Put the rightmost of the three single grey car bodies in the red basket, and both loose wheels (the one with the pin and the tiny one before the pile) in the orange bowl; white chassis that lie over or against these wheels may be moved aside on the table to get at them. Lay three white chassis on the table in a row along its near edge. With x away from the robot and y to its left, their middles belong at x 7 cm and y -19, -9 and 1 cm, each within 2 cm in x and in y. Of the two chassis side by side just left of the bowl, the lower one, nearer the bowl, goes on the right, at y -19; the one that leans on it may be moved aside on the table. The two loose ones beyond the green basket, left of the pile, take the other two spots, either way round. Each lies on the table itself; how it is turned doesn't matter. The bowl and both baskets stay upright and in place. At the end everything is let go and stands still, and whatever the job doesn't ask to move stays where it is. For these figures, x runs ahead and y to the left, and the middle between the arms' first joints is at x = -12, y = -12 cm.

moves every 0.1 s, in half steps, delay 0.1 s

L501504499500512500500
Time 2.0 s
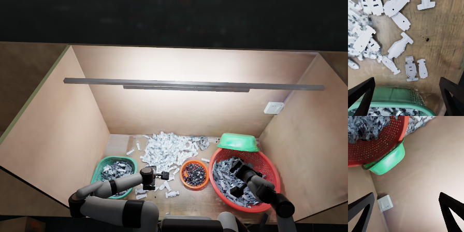C551 R585704345499565576415459533089e616729248 L472777349498600499501499400089e419688296

L503506497500524500500
L501510493500532500493
L496510499501534501493
L496510496501536501492e506474491
L499510496501536501500e508472494
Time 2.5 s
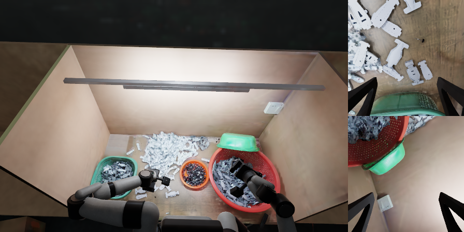C551 R585704345499565576415459533089e616729248 L474781345499600497472497404080e419686294

L501504507506536500493
L506502511506538497495
L503508503503538500493
L500512494501536501495
L501510496500536500493
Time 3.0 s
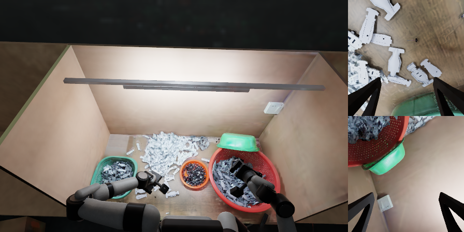C551 R585704345499565576415459533089e616729248 L475783344499600500442499419069e420683293

L503510497500536500495
L500512497501536501493
L501512496500538500495
L504510496501538499493
L506510500501538499495
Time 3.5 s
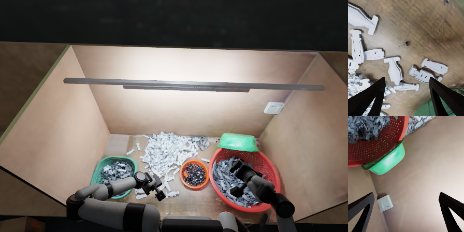C551 R585704345499565576415459533089e616729248 L475787341498600499418498443058e420683293

L508512497501538499493e510498515
L508512500501536499495
L510508501503538497493
L510508501503538497495
L508508500501538499493
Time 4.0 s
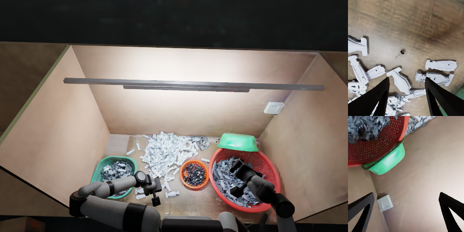C551 R585704345499565576415459533089e616729248 L476790338499600499404499473046e421684296

L508510500501538499495
L508510500501538499493
L510512498501538499495
L510512496500538497493
L510514496500538497495
